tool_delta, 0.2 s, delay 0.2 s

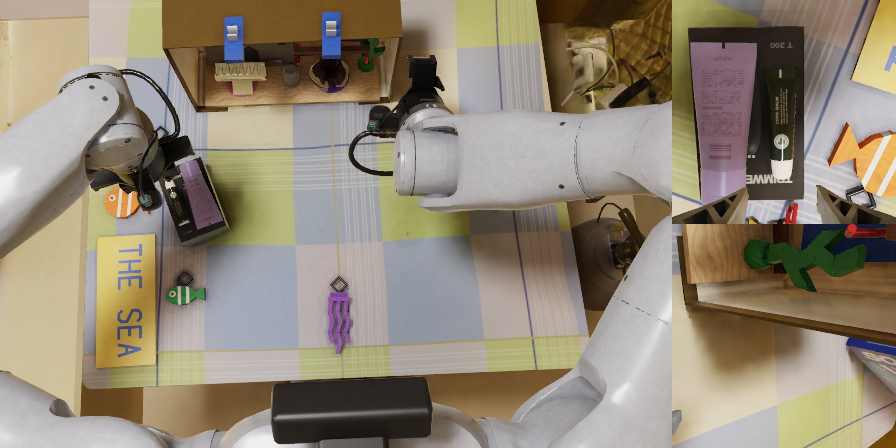R 118 938 412, 0 71 70, 1 -70 71, 81. L -263 956 280, 0 100 0, -93 1 -37, 26. Camera 1116, 0 98 22, 100 0 0

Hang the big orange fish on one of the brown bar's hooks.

R492505499507500499501 L500500500500500500499
